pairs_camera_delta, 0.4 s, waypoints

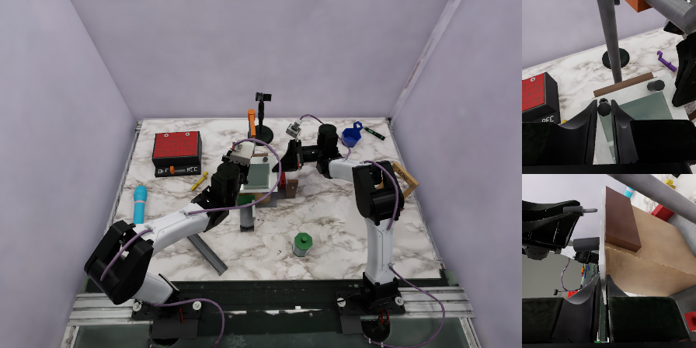R 50 -22 974, -99 9 -5, -4 13 99, 5. L -65 -47 913, 19 -73 66, 96 26 2, 15. Camera 954, 2 -56 -83

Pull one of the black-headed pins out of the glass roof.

R: position x=+0 y=+0 z=+0 grip=-5 | L: position x=-33 y=+13 z=-37 rotation rx=-9.2 ry=+9.9 rz=+14.7 grip=-15
